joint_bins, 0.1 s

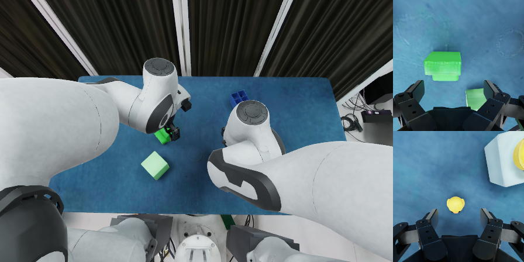R joints 9 -3 20 -159 2 157 42, 341 -67 82, 0 0 -100, -87 -50 -1, 62. L joints 1 -2 -13 -151 5 142 -19, 387 183 103, -11 9 -99, -67 -74 1, 85. Camera 121 26 826, 36 5 -93, 12 -99 -1

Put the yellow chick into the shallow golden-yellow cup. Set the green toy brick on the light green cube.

128 130 128 128 126 130 130 186 128 130 128 129 129 129 127 255
